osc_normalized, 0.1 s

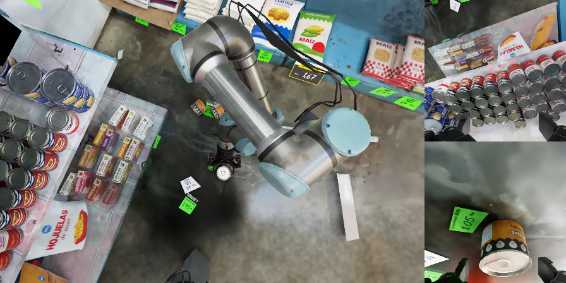R 168 -93 55, -37 52 -77, -82 -58 0, 88. L 373 367 918, 47 1 -88, -1 100 0, 88. Camera 153 -4 1340, 11 -13 -99, -77 -64 0

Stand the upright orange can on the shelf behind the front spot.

[-0.004, 0.004, -0.014, 0.000, 0.000, 0.000, -1.00, 0.000, 0.000, 0.000, 0.000, 0.000, 0.000, -1.00]
